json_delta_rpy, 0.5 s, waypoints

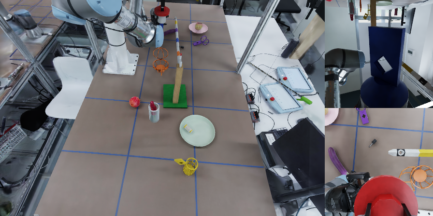R 325 193 392, -1 5 -100, 8 -100 -5, 53. L 323 191 327, 30 -89 34, 95 31 0, 65. Camera 406 -1129 996, -2 57 -82, 100 7 2

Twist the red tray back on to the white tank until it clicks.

{"right": {"position": {"x": -0.5, "y": -0.9, "z": 0.0}, "grip": 0.15}, "left": {"position": {"x": -0.1, "y": 0.0, "z": -0.1}, "rotation": {"roll": 0.0, "pitch": -0.2, "yaw": -0.1}, "grip": 0.28}}
